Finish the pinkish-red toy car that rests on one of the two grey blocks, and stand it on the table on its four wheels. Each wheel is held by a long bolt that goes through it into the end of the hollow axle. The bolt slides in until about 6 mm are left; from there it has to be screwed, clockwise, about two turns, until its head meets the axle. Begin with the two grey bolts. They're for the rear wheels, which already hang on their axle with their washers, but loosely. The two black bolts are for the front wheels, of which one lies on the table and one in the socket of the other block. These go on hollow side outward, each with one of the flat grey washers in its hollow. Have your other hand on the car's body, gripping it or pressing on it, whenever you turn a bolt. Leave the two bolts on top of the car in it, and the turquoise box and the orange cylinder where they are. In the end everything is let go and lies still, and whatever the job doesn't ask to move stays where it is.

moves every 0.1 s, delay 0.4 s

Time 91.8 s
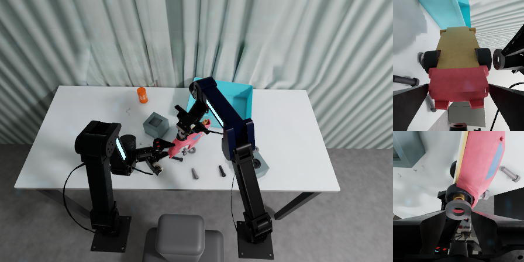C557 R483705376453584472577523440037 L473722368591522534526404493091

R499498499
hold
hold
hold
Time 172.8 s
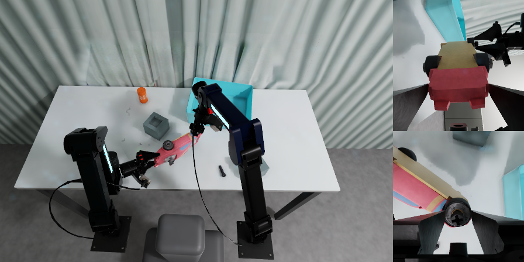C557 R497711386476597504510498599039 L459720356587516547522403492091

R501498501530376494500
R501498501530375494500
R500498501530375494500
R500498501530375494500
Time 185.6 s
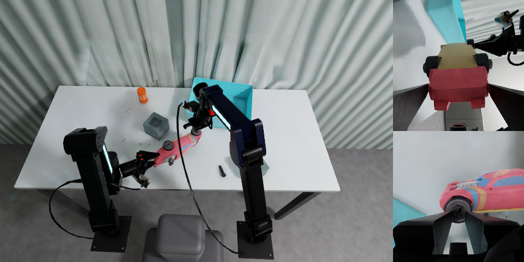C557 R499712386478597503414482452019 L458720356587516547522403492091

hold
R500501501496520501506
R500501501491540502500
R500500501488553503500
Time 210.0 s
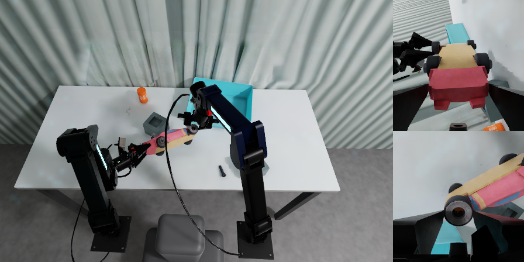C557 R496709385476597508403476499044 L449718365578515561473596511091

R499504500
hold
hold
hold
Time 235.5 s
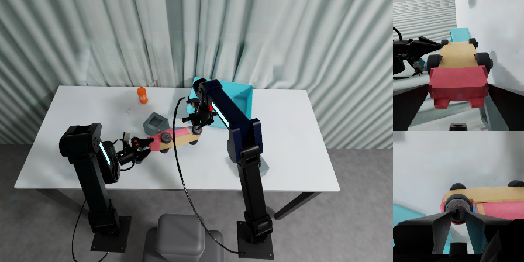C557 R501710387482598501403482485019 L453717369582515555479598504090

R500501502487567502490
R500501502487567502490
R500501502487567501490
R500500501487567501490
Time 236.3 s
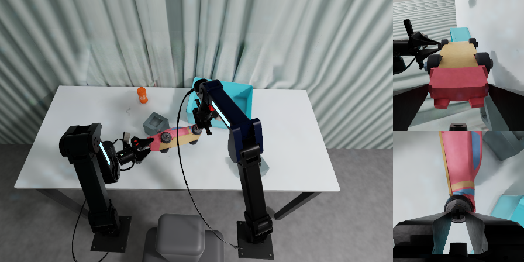C557 R500710387480598501483496598019 L453717369582515556479598505090

R501501501487567501490
R501500500492544501490
R501500500496521500490
R500500500499506500490
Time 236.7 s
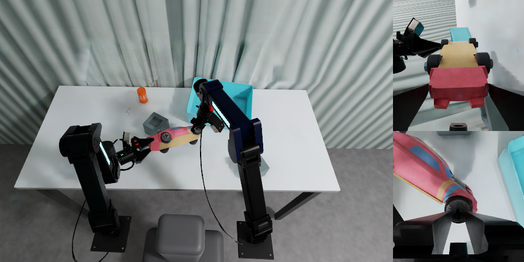C557 R500710387480598501560511579019 L453717369582515556479598505090

hold
hold
R500501500500501500520
R501500500500500500520
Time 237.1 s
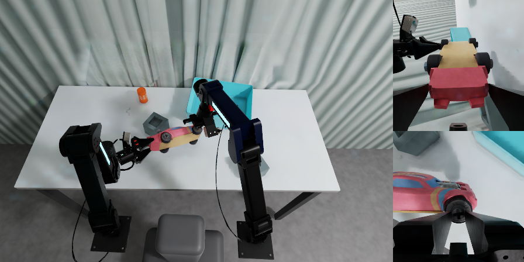C557 R499710387480598502589517542019 L453717369582515556479598505090

R500499501500500500517
hold
R501500499509456498500
R501501498517413497500
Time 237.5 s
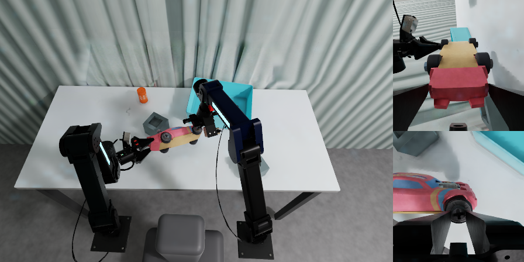C557 R499710387480598502589517541028 L453717369582515556479598505090

R501501499523385496500
R501500500524378496500
R503502500525376495500
R503503500525376495500
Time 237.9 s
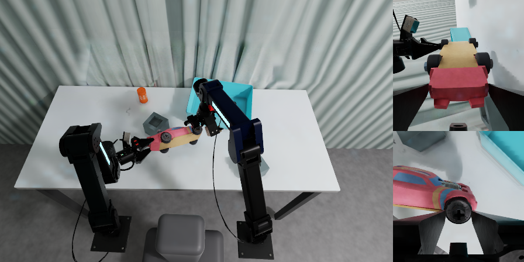C557 R499710387480598502574513566038 L453717369582515555479598504090

R503503501525376496500
R503503501525375496500
R502502501526375496500
R501501502526375496500
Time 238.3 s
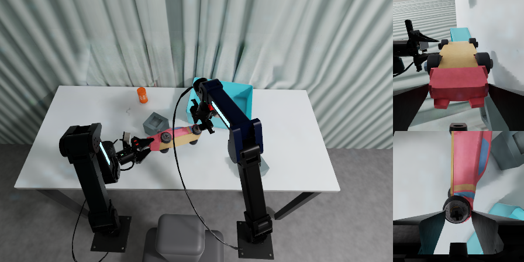C557 R500709387480598501441487580038 L453717369582515555479598504090

R501501503526375497500
R500499503526374497500
R500500502526374497500
R499500502526375498500
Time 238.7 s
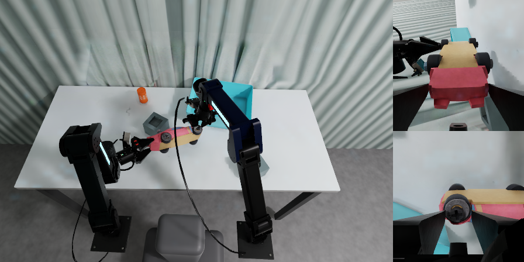C557 R501710387482598500420485442038 L453717369582515555479598504090

R499499502525375498500
R499499502525375498500
R500499501516419499500
R500499500508462500500
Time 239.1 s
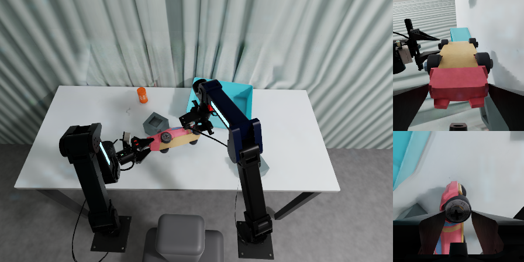C557 R500710388482598502570514430038 L453717369582515555479598505090

R500499500502490500500
R500499500501497500500
hold
hold
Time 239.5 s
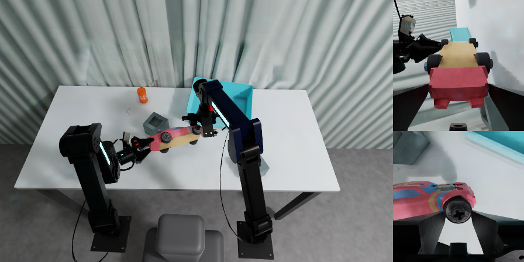C557 R499710388481598502595518527038 L453717369582515555479598505090

hold
hold
R500501499500500500462
R500501499500500500462
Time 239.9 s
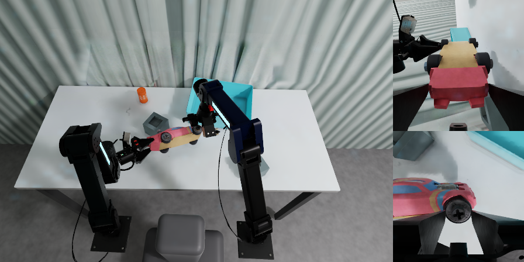C557 R500710388481598502593517533038 L453717369582515555479598505090

R500501499500500500475
R500500500500500500481
R500500500495523501481
R500501500490546502481
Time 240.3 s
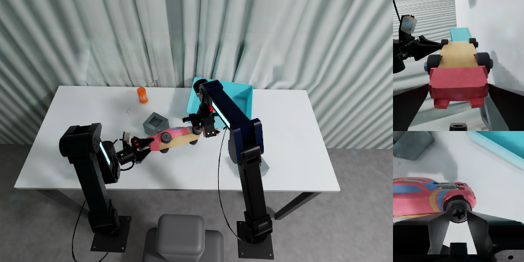C557 R500710387481598502593517533023 L453717369582515555479598504090

R500501499487562502490
R499501499486566502490
R499501500486567502490
R499501500486567502490
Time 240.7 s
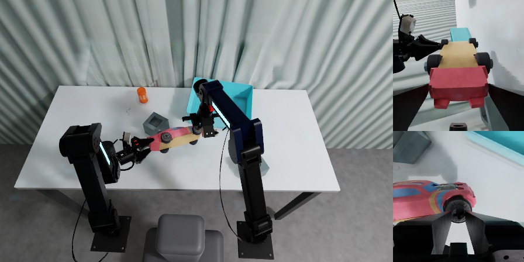C557 R500710388481598503597518518020 L453717369582515555479598504090

R499502500486568503490
R499502500486568503490
R498502500486568503490
R498501501486567502490
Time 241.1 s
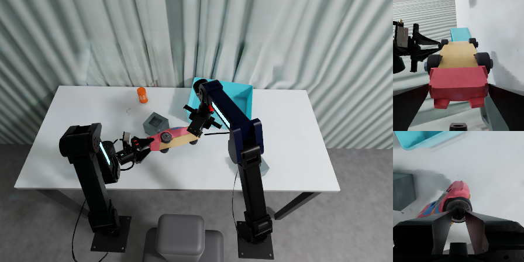C557 R500710388482598502580516442020 L453717369582515555479598505090

R498501501486567502490
R498502501487567502490
R499502501487568502490
R499502501487568502490
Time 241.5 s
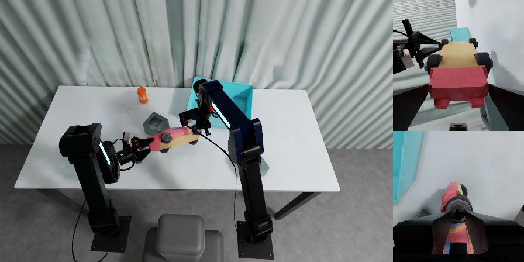C557 R501710388482598502511504401020 L453717369582515555479598505090

R499501502487567502490
R499501502487567502490
R499501502487567502490
R500502502487568502490
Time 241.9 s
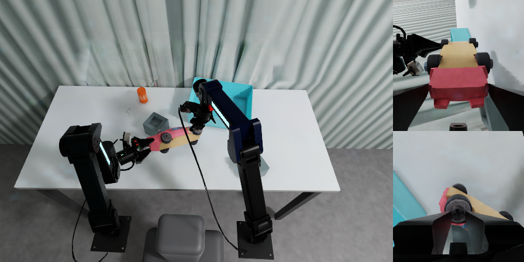C557 R501710387482598501435489424020 L453717369582515555479598504090

R500502502487568502490
R500502503487568502490
R500501503487567502490
R500501502487567502490
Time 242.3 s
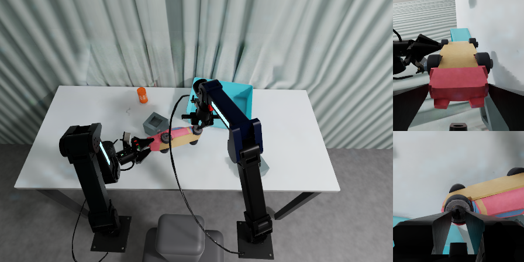C557 R501710387482598500402482497020 L453717369582515555479598505090

R500501502492544501490
R500500502497521500490
R500500502500506500490
hold
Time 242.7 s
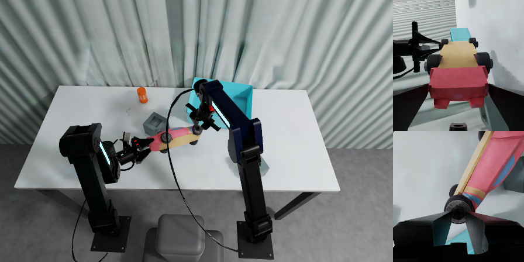C557 R501711386480598500432487572020 L453717369582515555479598504090

hold
R500499501500501499520
R501499501500501499520
R501500501500500499517
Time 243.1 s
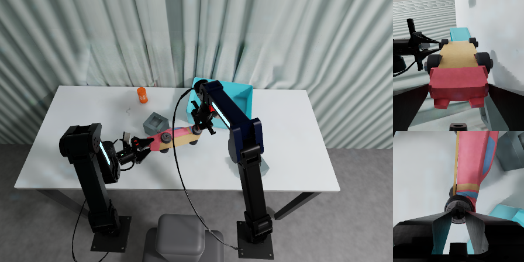C557 R500711387480598500454490588020 L453717369582515556479598504090

R502501500
R502501500508461498500
R502501500516422497500
R501501501521397497500
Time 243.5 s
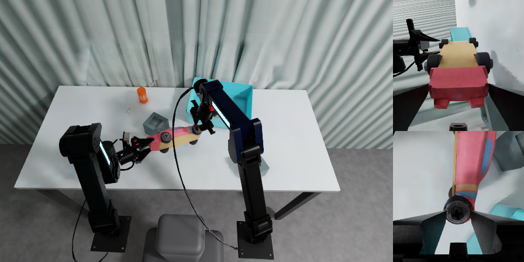C557 R500710387479598501455490589038 L453717370582515556479598505090

R501500501523390497500
R500500501523388497500
R499500501523387497500
R498499501515426499500
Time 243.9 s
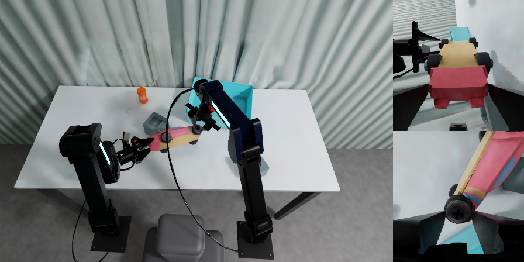C557 R501710387481598501415483549039 L453717370582515556479598505090

R498499501507465500500
R498499500502490501500
R498499500500497502500
R497499500
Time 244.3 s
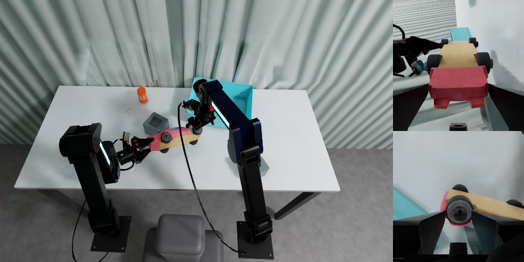C557 R501711388483598501431489428039 L453717369582515555479598505090

R497498501
R497499501
hold
hold
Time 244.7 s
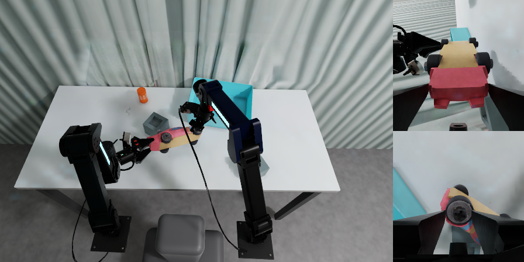C557 R501711388483599501446492416039 L453717369582515555479598505090

hold
hold
R500500500501500500461
R501501499501500500461
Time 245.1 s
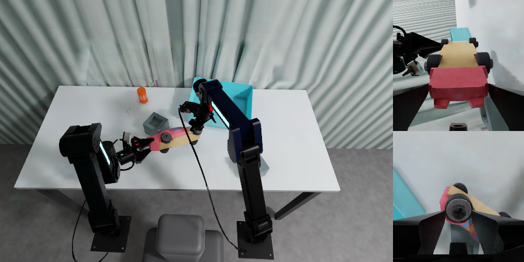C557 R501710388482598501447491416039 L453717369582515555479598505090

R500500500501500500475
R500499501501500500481
R500499500497516500481
R500499500494533500481
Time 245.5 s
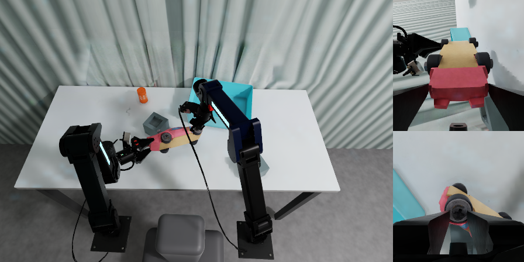C557 R501711388481598500447490416019 L453717369582515555479598504090

R500499501492544501490
R500499501491546501490
R500499501491547501490
R500499500491547501490
